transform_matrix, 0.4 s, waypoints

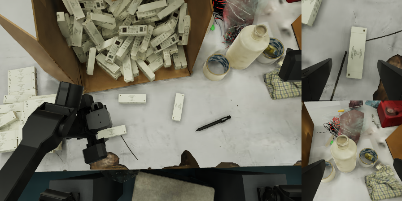R 350 -316 297, 79 -1 -62, -2 -100 -1, 86. L 219 199 74, 7 -37 -93, -96 -28 3, 60. Camera 113 55 769, 27 -1 -96, -3 -100 0
right matrix: 0.616 -0.016 0.788 0.350 -0.019 -1.000 -0.006 -0.316 0.788 -0.011 -0.616 0.297; gripper: 0.086
left matrix: 0.272 -0.960 0.073 0.219 -0.888 -0.279 -0.366 0.199 0.371 0.034 -0.928 0.074; gripper: 0.060

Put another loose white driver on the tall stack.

right matrix: 0.615 -0.017 0.789 0.350 -0.019 -1.000 -0.006 -0.316 0.788 -0.012 -0.615 0.297
left matrix: 0.198 -0.979 0.051 0.213 -0.903 -0.202 -0.379 0.190 0.382 0.029 -0.924 0.064
